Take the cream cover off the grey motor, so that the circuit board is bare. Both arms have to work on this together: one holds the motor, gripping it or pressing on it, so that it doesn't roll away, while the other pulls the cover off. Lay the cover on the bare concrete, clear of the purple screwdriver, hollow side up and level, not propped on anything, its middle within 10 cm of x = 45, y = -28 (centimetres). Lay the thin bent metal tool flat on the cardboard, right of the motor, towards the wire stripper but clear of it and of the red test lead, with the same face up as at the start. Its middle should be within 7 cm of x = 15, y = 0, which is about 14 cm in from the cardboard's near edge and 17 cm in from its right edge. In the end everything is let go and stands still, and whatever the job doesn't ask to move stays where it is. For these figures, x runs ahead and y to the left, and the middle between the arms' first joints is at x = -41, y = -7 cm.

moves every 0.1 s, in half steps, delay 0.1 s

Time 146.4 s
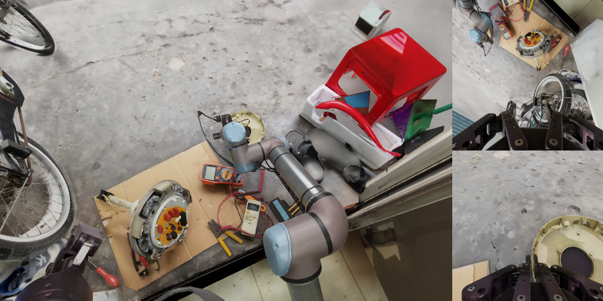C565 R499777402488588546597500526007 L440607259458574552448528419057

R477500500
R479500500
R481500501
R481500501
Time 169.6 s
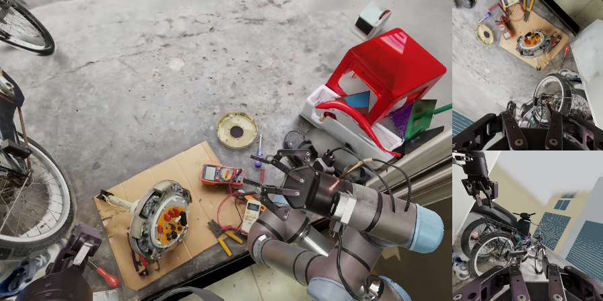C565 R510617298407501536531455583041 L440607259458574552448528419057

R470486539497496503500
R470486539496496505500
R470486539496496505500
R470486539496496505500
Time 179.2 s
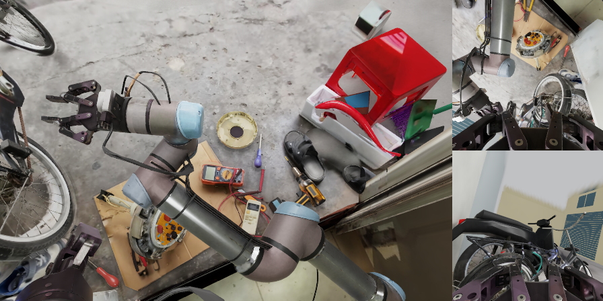C565 R405619330400499507507477597041 L440607259458574552448528419057

R476550512493500490500
R478550512493500488500
R478550512493500488500
R478550511493500488500
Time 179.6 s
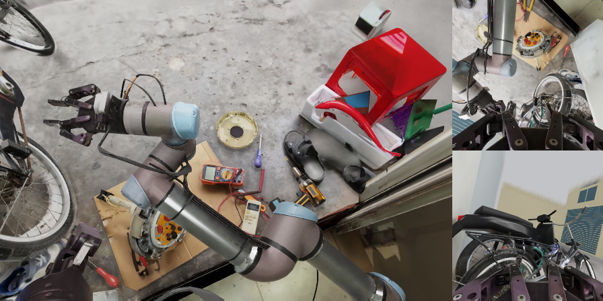C565 R402625331400503508507480598041 L440607259458574552448528419057

R478550511493498488500
R478550511493500488500
R478552511493500490500
R478552511493500490500
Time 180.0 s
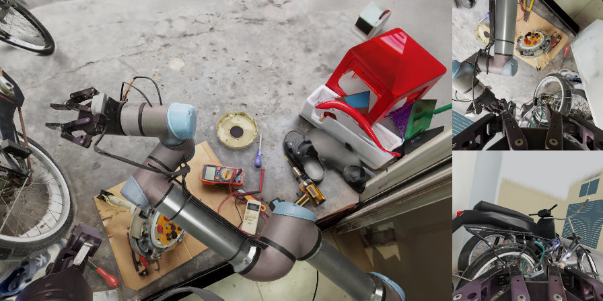C565 R400630332401508508506482598041 L440607259458574552448528419057

R478552511491500489500
R479552509491500487500
R479552509491502487500
R481552509491502487500
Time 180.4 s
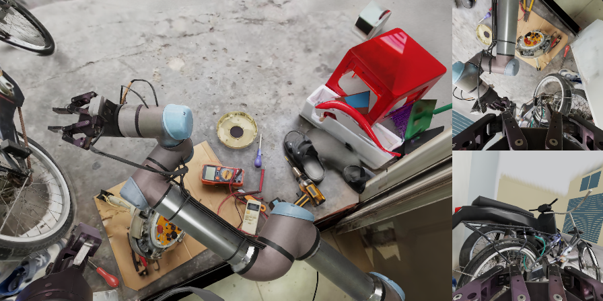C565 R398636333401512508506485599041 L440607259458574552448528419057

R481552509493502488500
R481552507493502488500
R479552507493502488500
R480552505493504488500
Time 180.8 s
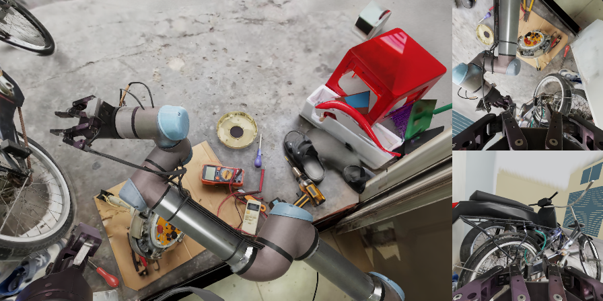C565 R395642334402517508506487599041 L440607259458574552448528419057

R481552503493504488500
R481552503493504488500
R481548501493504488500
R485538500494506490500
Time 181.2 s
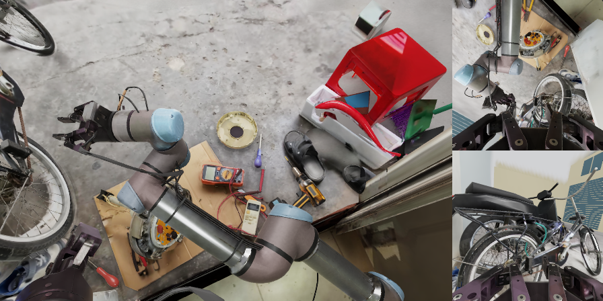C565 R392649335403523509507490599041 L440607259458574552448528419057

R484542500493506490500
R483542495494506490500
R484538491494508490500
R482536489494508490500
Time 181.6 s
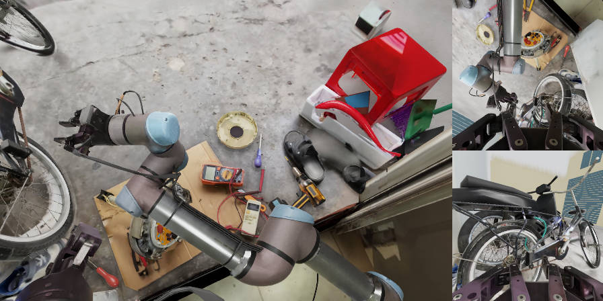C565 R390655334404527511509492599041 L440607259458574552448528419057

R481536486496510491500
R481536486496510491500
R482536484496510491500
R482536484496510491500
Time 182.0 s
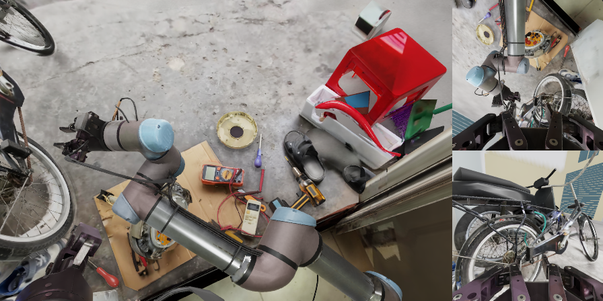C565 R388660333406531514512493599041 L440607259458574552448528419057

R482536484496510491500
R481532480498510491500
R480528476498510493500
R479526471500512494500
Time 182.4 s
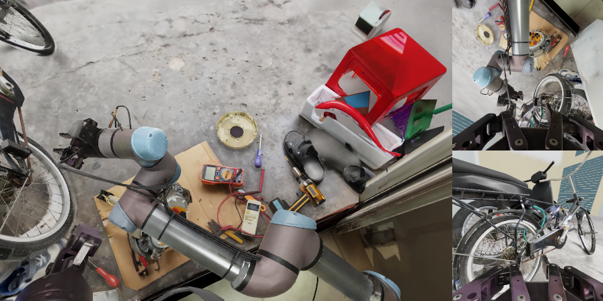C565 R385665331408535518516494598041 L440607259458574552448528419057

R480524469501512496500
R480524469501512496500
R480522467501512496500
R480522467501512496500
